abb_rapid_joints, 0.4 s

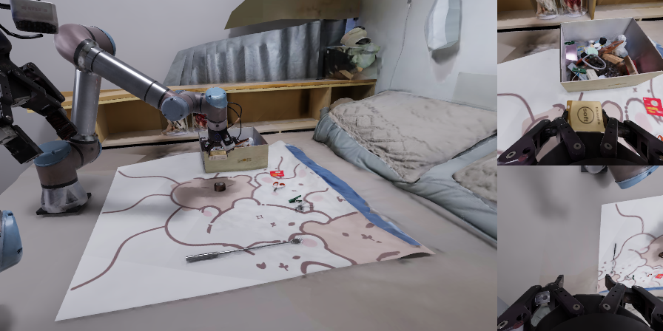R joints 45 -126 110 -95 -70 -41, 379 -371 421, 48 0 -88, 1 100 0, 88. L joints 77 -71 101 -113 -63 76, 592 428 127, 0 46 -89, 100 -1 0, 69. Camera 570 -731 522, 12 93 -36, 99 -13 0
T_ROB_R: MoveAbsJ [44.7,-125.8,110.0,-95.0,-70.2,-40.7], vmax, fine, tool0;
T_ROB_R: g_MoveTo 87.5;
T_ROB_L: MoveAbsJ [76.9,-71.0,101.0,-113.3,-62.5,76.1], vmax, fine, tool0;
T_ROB_L: g_MoveTo 69.1;

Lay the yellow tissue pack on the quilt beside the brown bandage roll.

T_ROB_R: g_MoveTo 87.6;
T_ROB_L: MoveAbsJ [76.2,-68.2,103.4,-117.9,-62.7,75.5], vmax, fine, tool0;
T_ROB_L: g_MoveTo 29.5;
